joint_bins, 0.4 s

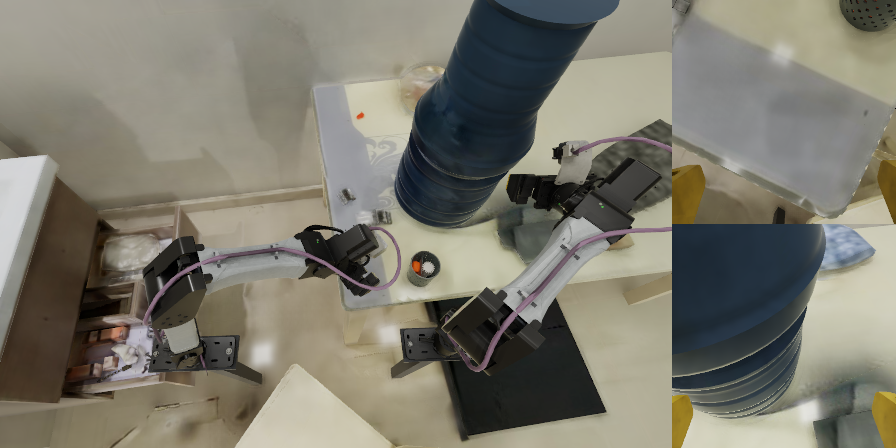R joints -51 69 75 -51 -41 -32, 276 -478 695, 85 -1 -53, -1 -100 0, 94. L joints -68 106 77 -32 -6 -10, 179 -102 478, 26 -40 -88, -84 -54 0, 89. Camera -139 -33 1286, 48 -2 -88, -4 -100 0

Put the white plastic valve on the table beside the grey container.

128 128 128 128 128 128 255 138 102 93 134 123 120 225
